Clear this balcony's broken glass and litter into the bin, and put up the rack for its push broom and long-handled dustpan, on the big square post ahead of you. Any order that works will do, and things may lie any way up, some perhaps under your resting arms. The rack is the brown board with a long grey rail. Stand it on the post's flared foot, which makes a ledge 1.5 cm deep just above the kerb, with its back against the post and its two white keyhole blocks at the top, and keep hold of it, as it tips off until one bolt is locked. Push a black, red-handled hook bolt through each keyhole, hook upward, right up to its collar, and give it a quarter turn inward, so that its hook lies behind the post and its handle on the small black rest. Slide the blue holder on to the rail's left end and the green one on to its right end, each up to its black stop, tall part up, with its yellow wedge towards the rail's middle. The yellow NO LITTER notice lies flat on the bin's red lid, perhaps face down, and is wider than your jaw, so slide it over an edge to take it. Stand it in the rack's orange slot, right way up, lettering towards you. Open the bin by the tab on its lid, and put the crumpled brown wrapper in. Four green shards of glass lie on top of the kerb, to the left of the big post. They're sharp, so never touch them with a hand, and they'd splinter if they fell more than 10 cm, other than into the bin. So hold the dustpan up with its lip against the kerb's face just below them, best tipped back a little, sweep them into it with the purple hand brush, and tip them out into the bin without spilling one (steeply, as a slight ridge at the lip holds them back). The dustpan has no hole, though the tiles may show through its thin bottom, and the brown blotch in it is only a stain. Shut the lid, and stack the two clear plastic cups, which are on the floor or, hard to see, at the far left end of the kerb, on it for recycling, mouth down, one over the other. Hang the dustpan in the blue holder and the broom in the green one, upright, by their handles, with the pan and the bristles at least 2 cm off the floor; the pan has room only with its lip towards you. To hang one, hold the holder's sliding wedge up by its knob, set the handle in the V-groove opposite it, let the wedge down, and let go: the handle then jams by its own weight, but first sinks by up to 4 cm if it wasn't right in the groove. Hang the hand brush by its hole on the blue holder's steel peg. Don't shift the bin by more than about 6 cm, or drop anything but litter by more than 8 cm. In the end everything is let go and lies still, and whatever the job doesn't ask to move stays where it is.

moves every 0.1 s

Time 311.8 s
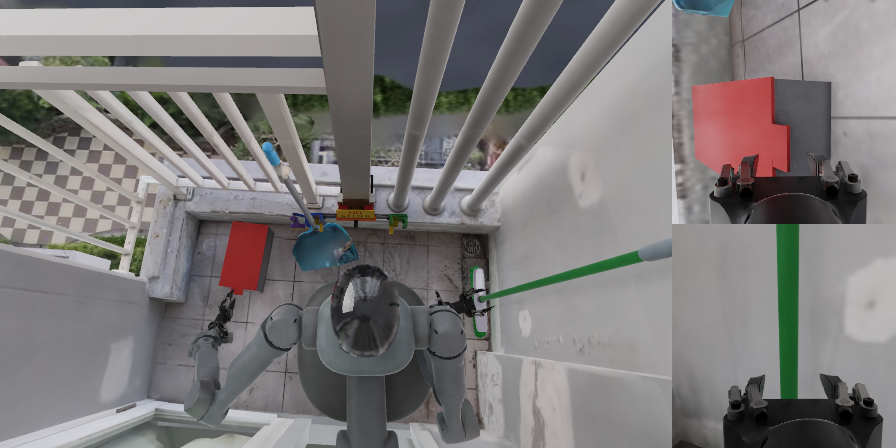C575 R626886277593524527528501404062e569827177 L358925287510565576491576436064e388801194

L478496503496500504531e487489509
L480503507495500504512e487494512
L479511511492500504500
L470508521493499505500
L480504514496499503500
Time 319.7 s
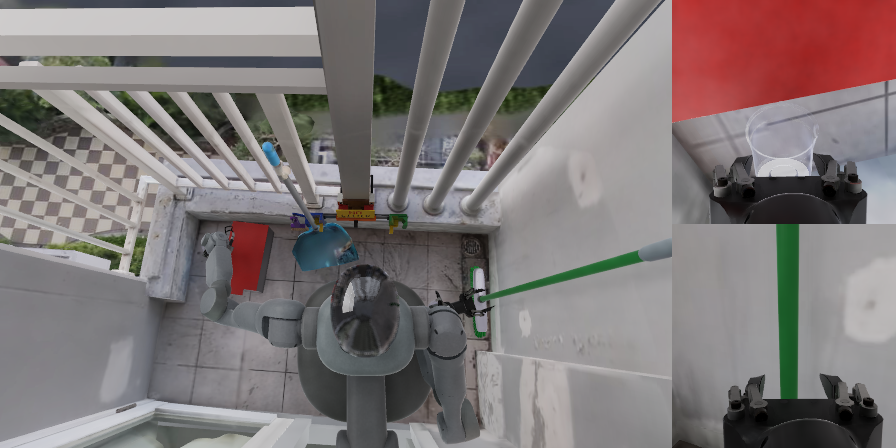C575 R626886277593524527528501404062e569827177 L317947345453587517466500406068e382830264

L503461507
L516458508501504501500
L526452509501507501500
L533450508501509501500
L535450506501509501500
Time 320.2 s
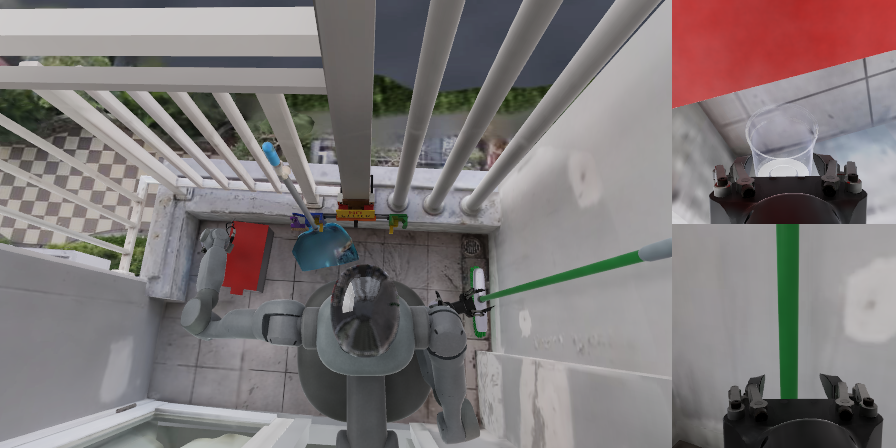C575 R626886277593524527528501404062e569827177 L326923346453586520459500409068e372815252

L542457501501509500500
L546462499501510500500
L545478497500509500500
L541488498500508500500
L539494496500507499500
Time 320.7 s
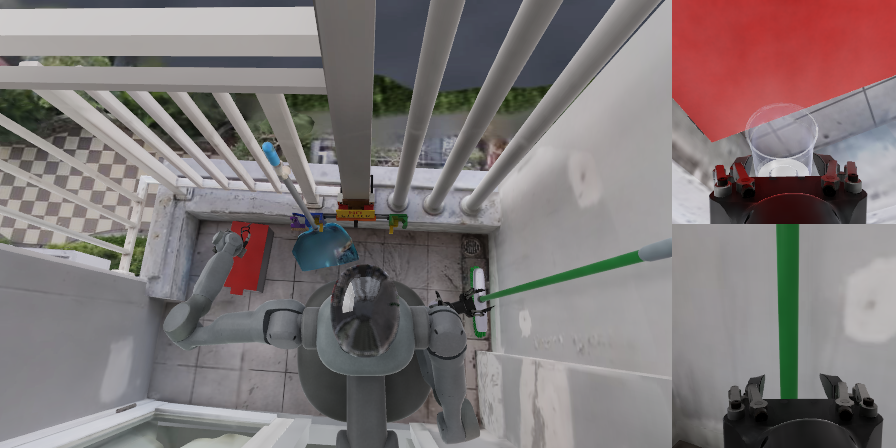C575 R626886277593524527528501404062e569827177 L347911344457586527447500415068e366800246

L523495499500504500500
L523498499500503500500
L529501498500504500500
L536503496500505499500
L525503497500503499500
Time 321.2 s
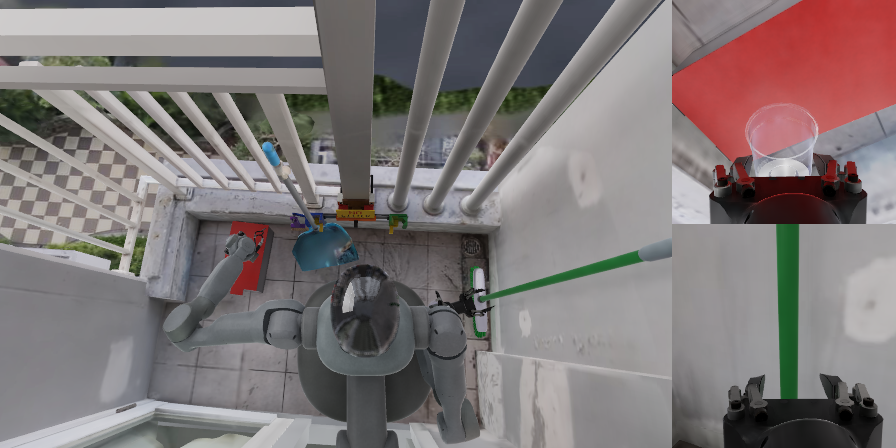C575 R626886277593524527528501404062e569827177 L361911342459586529441500419068e366800245

L518506498500502499500
L514509499500502500500
L513509499
L510507500500501499500
L508505501
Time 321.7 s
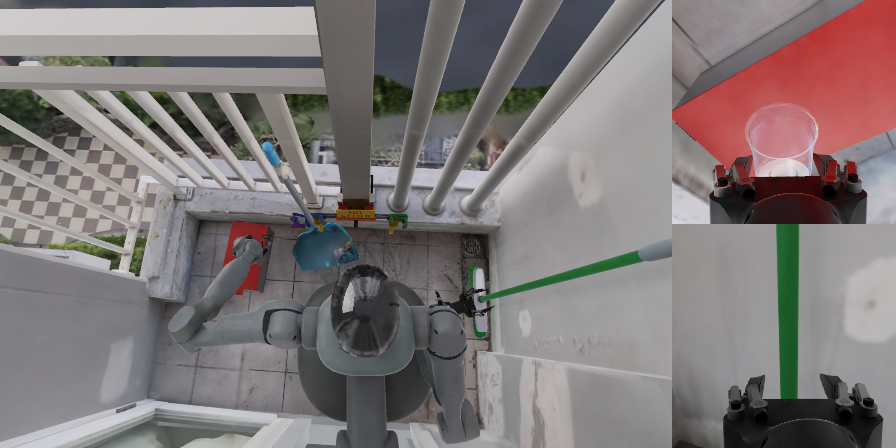C575 R626886277593524527528501404062e569827177 L367915340461587530440500420068e367804245

L504502501
L501504501
L499505502
L499506501
L498506501
